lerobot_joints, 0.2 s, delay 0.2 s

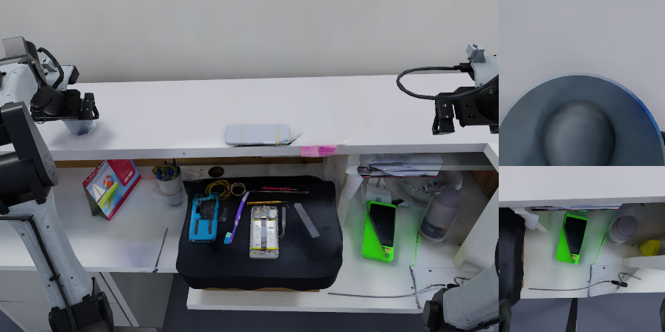R joints -13 76 99 -84 -5 -11, 272 -356 485, 50 -2 -87, -1 -100 1, 98. L joints 24 110 106 -50 15 19, 471 476 386, 63 0 -78, 1 -100 1, 98. Camera -253 -3 872, 74 5 -67, 4 -100 -3
{"right_j1.pos": -12.8, "right_j2.pos": 76.0, "right_j3.pos": 99.2, "right_j4.pos": -83.9, "right_j5.pos": -5.5, "right_j6.pos": -11.4, "right_grip.pos": 100, "left_j1.pos": 24.4, "left_j2.pos": 109.8, "left_j3.pos": 105.6, "left_j4.pos": -49.7, "left_j5.pos": 15.2, "left_j6.pos": 19.0, "left_grip.pos": 99}

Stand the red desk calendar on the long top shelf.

{"right_j1.pos": -12.8, "right_j2.pos": 76.0, "right_j3.pos": 99.2, "right_j4.pos": -83.9, "right_j5.pos": -5.5, "right_j6.pos": -11.4, "right_grip.pos": 100, "left_j1.pos": 26.9, "left_j2.pos": 103.6, "left_j3.pos": 108.8, "left_j4.pos": -60.4, "left_j5.pos": 16.9, "left_j6.pos": 21.5, "left_grip.pos": 100}
